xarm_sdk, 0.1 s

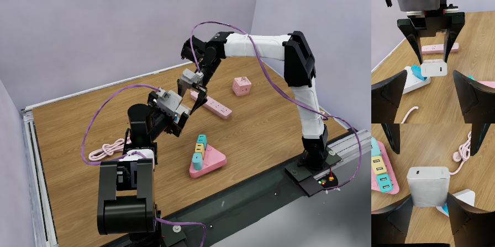R 317 31 167, -27 73 -62, 82 51 25, 52. L 278 84 215, 49 -87 2, -83 -48 -29, 78. Camera -342 371 837, 62 -33 -71, -46 -89 1
right.set_servo_cartesian([316.7, 31.1, 167.5, 158.3, -47.9, 138.5])
right.set_gripper_position(542)
left.set_servo_cartesian([278.5, 83.7, 215.3, -86.0, -73.0, -154.3])
left.set_gripper_position(813)

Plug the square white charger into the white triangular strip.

right.set_servo_cartesian([317.6, 34.6, 183.0, 153.1, -48.6, 143.3])
right.set_gripper_position(410)
left.set_servo_cartesian([280.1, 87.3, 211.5, -85.7, -71.7, -152.6])
left.set_gripper_position(814)
